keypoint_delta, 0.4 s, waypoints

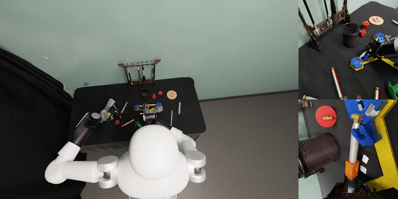R -76 1233 535, -20 70 68, 6 70 -71, 12. L -282 1115 434, 47 71 52, 74 0 -67, 20. Camera 1267, -2 90 44, 100 2 0

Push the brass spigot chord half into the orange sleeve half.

R500502500502510490501493507 L500500500497500503503500497
